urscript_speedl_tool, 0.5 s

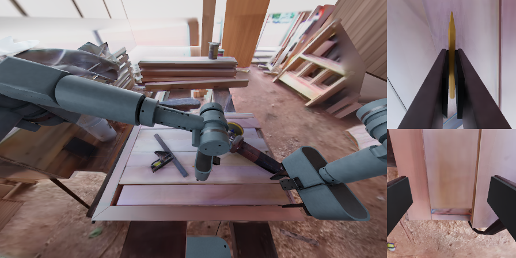R 311 435 78, 0 100 0, 0 0 100, 79. L 38 461 172, 0 100 1, -20 1 -98, 5. Base. Camera 602, 0 77 64, 100 0 0

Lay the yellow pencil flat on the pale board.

speedl(in_tool([0.000, 0.000, 0.000, 0.00, 0.00, 0.00]), a=5) # right
rq_move(29) # right
speedl(in_tool([0.008, 0.045, -0.009, 0.00, 0.00, 0.00]), a=5) # left
rq_move(255) # left
set_base([0.000, 0.000, 0.000])
